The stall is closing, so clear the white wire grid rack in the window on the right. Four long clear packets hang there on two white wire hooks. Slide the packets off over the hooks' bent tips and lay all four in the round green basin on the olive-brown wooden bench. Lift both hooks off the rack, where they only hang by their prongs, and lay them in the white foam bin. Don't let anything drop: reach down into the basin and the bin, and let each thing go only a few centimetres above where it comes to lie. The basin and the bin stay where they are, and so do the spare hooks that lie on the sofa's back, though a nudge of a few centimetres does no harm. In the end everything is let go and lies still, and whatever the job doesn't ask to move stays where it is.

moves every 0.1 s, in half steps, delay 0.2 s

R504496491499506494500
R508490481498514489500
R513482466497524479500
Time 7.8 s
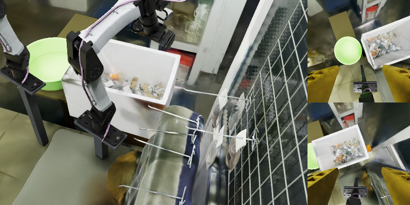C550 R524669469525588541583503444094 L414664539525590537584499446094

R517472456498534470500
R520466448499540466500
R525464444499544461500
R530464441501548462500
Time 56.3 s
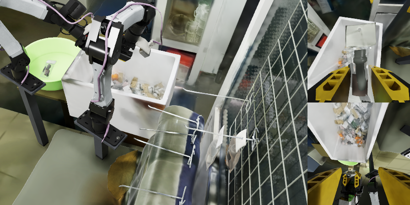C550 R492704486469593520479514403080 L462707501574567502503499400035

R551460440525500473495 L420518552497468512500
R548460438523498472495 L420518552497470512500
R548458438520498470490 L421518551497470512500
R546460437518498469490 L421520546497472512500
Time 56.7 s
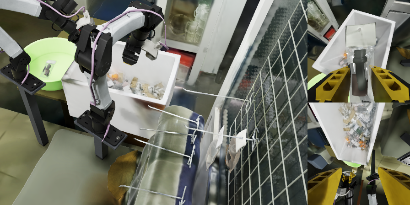C550 R500697477479592533477528407077 L452707511570570513520497402035

R543464435514498468490 L422520545497472512500
R541464431512498467490 L422520545497472512500
R539464430510498466490 L424522543498472511500
R539464430509498465490 L425520544498472511500
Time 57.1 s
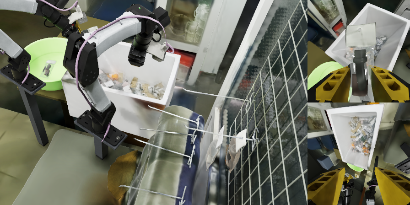C550 R509690468494590544478542412063 L442708521565573523536497407035

R536462431506496466493 L425522544498472511500
R534460434504496464500 L425526544497472512500
R533456436504496462500 L425530544494472513500
R532448437503494459500 L425532544494470513500
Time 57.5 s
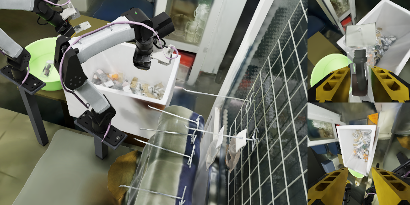C550 R516684456509588547480548415051 L432709530558575531550498413035

R530442436501494455500 L427532545496470514500
R529442438498494456500 L427530548498470513500
R529444438495494456500 L426530550498470513500
R529444438493496457500 L426530554501468513500
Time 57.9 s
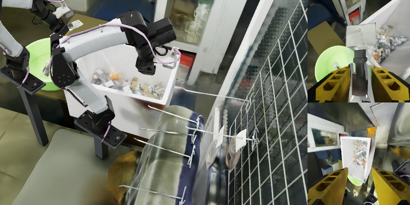C550 R523678444526585547485551416051 L422714537549579536562497422035

R526444438490496457500 L427530555501468513500
R526444438488494456500 L429530556503468514500
R524442439484494456500 L429532553500466514500
R524440439479496455500 L427534555502466516500
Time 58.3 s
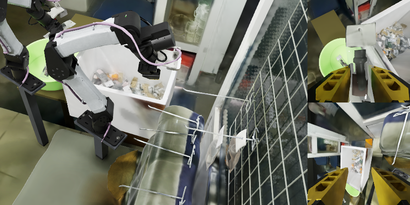C550 R528672434540581543488551415051 L413719543541583539572497431035

R523440441477496456500 L426534554502464516500
R525438437474498456500 L427538552500464514500
R526438436471498457500 L425540551500462514500
R529434435467498456500 L426540550500462514500
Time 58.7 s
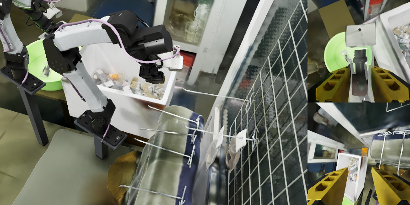C550 R533665420557576533492545411051 L403727551528586542583500444035

R531434432464500457500 L425542548500462514500
R532432430460502459500 L425540548502462516500
R531430427457504460500 L423542547502462516500
R530428429455504463500 L424540546502462516500
